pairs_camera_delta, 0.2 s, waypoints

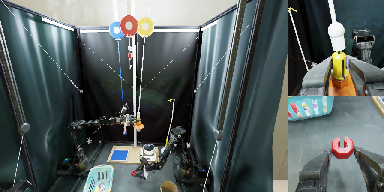R -74 642 1152, -91 35 21, 12 -28 95, 40. L -42 194 1148, 99 -6 15, 16 28 -95, 20. Camera 1026, 1 -96 -28

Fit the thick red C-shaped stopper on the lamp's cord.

R: position x=-9 y=-27 z=+12 rotation rx=-1.9 ry=+2.9 rz=-0.1 grip=-40 | L: position x=+0 y=+0 z=+0 rotation rx=+0.1 ry=-0.1 rz=+0.0 grip=-20
